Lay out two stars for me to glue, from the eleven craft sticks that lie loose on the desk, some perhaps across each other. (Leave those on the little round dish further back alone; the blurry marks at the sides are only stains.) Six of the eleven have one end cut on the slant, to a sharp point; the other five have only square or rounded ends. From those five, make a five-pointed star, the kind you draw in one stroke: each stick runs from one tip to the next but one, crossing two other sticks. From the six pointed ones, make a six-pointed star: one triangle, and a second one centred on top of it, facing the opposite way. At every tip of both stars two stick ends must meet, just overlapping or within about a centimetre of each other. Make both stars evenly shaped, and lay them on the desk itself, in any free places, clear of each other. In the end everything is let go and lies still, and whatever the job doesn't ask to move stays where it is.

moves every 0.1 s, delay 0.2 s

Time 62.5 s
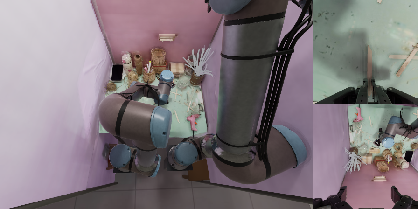C564 R556570374498588548400499498088 L522742376500600500471500596009

L507515500
L503511500500501500509
L502507500500501500509
L501505499499501500509
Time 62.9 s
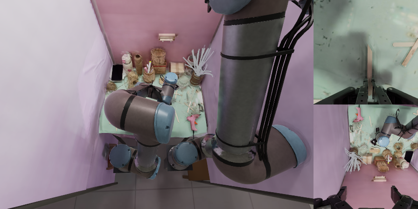C564 R556570374498588548400499498088 L527746376500600500475500597009

L500504499499501500509
L500503499
L500502499
hold
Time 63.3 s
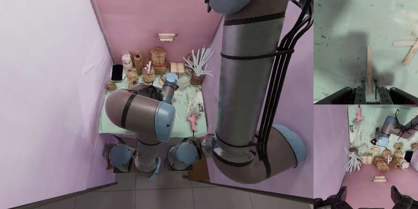C564 R556570374498588548400499498088 L527747376500600500476500597018

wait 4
L500493500
L500487500
L493478508501507500500
L485470516501515500500
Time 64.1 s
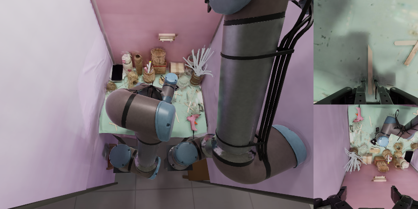C564 R556570374498588548400499498088 L527747376500600499476501597018

L469468534501532500500
L454468549501547500500
L454476549500547500500
L458483544500543500500
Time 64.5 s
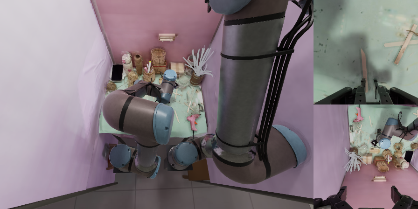C564 R556570374498588548400499498088 L524742379500600500488500599018

L470490530500530500500
L481496518500518500500
L490498510500510500500
L495499505500505500500
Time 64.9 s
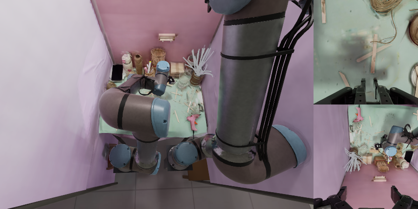C564 R556570374498588548400499498088 L514737390500600500524500597018

L498500502
hold
hold
hold
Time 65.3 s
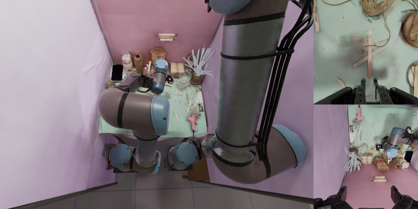C564 R556570374498588548400499498088 L512736392500600500530500595018

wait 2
L494511502
L488521505
L485529506500499500500
L483534506
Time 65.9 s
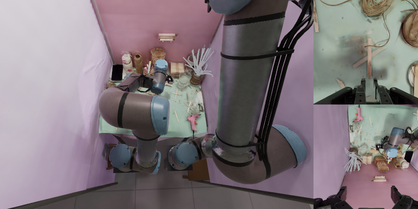C564 R556570374498588548400499498088 L512737392500600500530500595018

L486530505
L489525504
L493518502
L496513501
